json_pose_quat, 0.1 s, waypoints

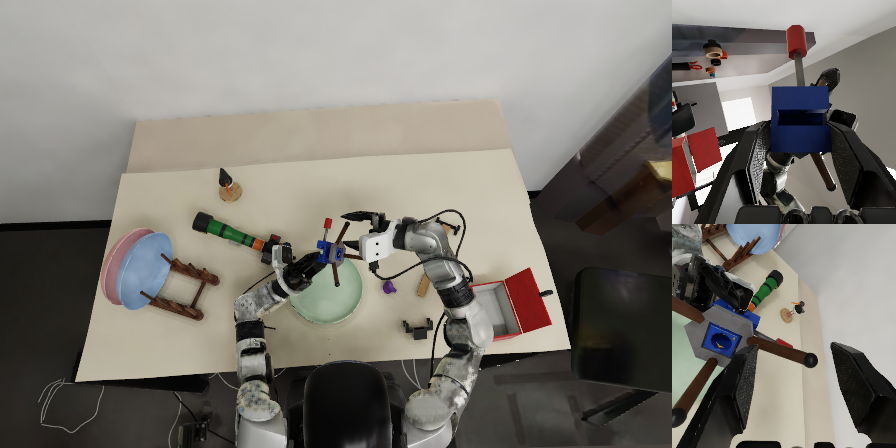R 370 -21 273, 35 85 -39, 70 4 72, 52. L 344 36 192, 38 -76 53, -19 50 85, 41. Camera 29 24 1023, 43 -3 -90, -3 -100 1
{"right": {"position": [0.370, -0.021, 0.273], "rotation": [0.080, -0.425, -0.717, -0.547], "gripper": 0.052}, "left": {"position": [0.344, 0.036, 0.192], "rotation": [0.857, 0.469, 0.123, 0.177], "gripper": 0.041}}

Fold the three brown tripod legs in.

{"right": {"position": [0.360, -0.033, 0.264], "rotation": [0.070, -0.428, -0.716, -0.547]}, "left": {"position": [0.344, 0.036, 0.193], "rotation": [0.858, 0.466, 0.123, 0.177], "gripper": 0.000}}
